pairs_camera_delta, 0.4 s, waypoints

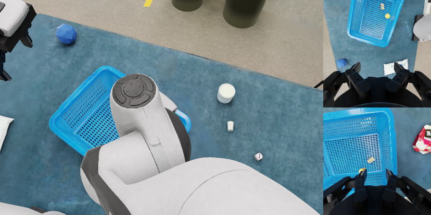R -50 108 765, -2 41 91, 73 63 -27, 48. L -319 -104 661, -1 41 91, -34 86 -39, 85. Camera 892, 0 -42 -91

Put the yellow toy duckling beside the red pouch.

R: position x=-86 y=+14 z=+61 rotation rx=-3.5 ry=-2.9 rz=-3.2 grip=+1 | L: position x=+0 y=+0 z=+0
